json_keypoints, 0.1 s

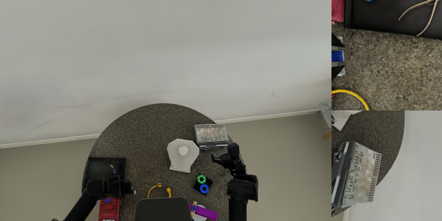R 462 -330 171, 78 22 -58, 27 -96 0, 107. L 273 170 81, 1 -17 -99, 8 -98 17, 17. Camera 48 -6 1388, 48 -3 -88, -4 -100 1
{"right": {"points": [367.4, -356.5, 240.3, 444.2, -268.9, 170.8, 478.8, -390.6, 170.9]}, "left": {"points": [271.6, 189.9, 199.2, 274.3, 151.2, 84.0, 271.2, 188.0, 77.7]}}

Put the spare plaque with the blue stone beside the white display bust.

{"left": {"points": [297.8, 162.3, 199.3, 300.9, 132.2, 82.7, 298.5, 151.8, 79.3]}}
